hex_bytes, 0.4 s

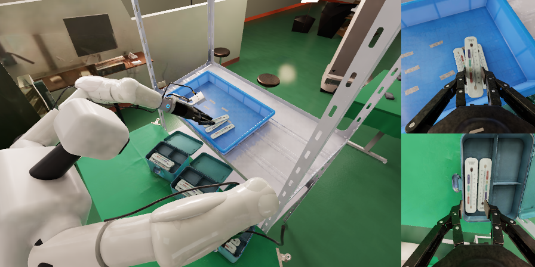R 102 860 252, -7 99 11, 62 -4 78, 43. L 54 683 746, 74 61 29, 34 3 -94, 31. Camera 1047, 0 72 69, 100 0 0

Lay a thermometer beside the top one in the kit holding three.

87381B70C80F81081F8F66E2B864D74DC704A65CEA
